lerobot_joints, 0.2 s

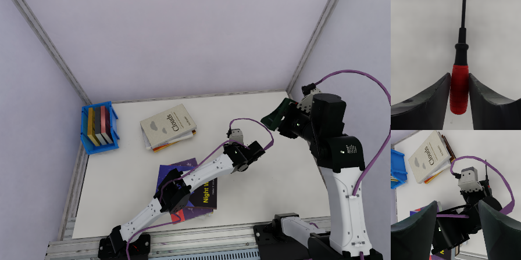R joints 1 67 97 -61 -14 29, 283 -245 399, 84 25 -49, -6 -85 -52, 51. L joints -64 147 136 -54 -39 -57, 327 -173 64, 71 -1 -71, 2 -100 4, 21. Camera -101 14 976, 54 -2 -84, -7 -100 -2
{"right_j1.pos": 0.5, "right_j2.pos": 67.1, "right_j3.pos": 97.4, "right_j4.pos": -60.8, "right_j5.pos": -13.7, "right_j6.pos": 29.3, "right_grip.pos": 59, "left_j1.pos": -64.4, "left_j2.pos": 147.3, "left_j3.pos": 135.8, "left_j4.pos": -54.0, "left_j5.pos": -39.2, "left_j6.pos": -57.3, "left_grip.pos": 24}

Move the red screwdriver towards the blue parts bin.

{"right_j1.pos": 0.5, "right_j2.pos": 67.1, "right_j3.pos": 97.4, "right_j4.pos": -60.8, "right_j5.pos": -13.7, "right_j6.pos": 29.3, "right_grip.pos": 57, "left_j1.pos": -64.3, "left_j2.pos": 147.1, "left_j3.pos": 136.6, "left_j4.pos": -56.9, "left_j5.pos": -39.1, "left_j6.pos": -57.4, "left_grip.pos": 0}
